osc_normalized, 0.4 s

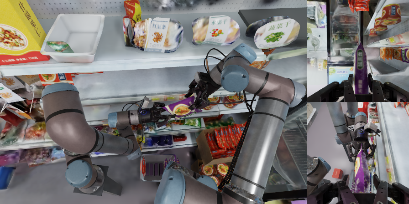R 333 -182 1390, -14 43 -89, 97 26 -3, 61. L 319 -117 1301, 24 -97 5, 97 24 0, 38. Camera -89 -44 2042, 52 4 -85, 11 -99 3

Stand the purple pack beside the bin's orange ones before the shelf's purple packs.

[-0.042, 0.172, -0.207, -0.496, -0.142, -0.009, -0.15, 0.000, 0.000, 0.000, 0.000, 0.000, 0.000, 0.99]
